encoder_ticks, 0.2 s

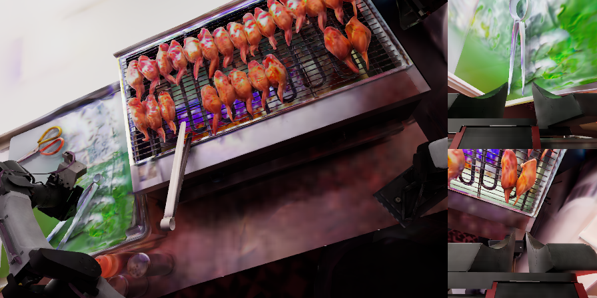R joints -26 80 95 -81 -11 -24, 245 -433 378, 44 -1 -90, 0 -100 1, 22. L joints 13 141 135 -71 1 76, 504 482 194, 24 4 -97, -86 -45 -23, 49. Camera 12 -3 890, 44 1 -90, -54 -80 -27
1755,2954,3132,1121,1925,1776,22,2192,3654,3588,1244,2056,2910,49

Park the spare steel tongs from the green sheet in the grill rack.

1752,2980,3159,1107,1906,1757,22,2192,3654,3588,1244,2056,2910,48
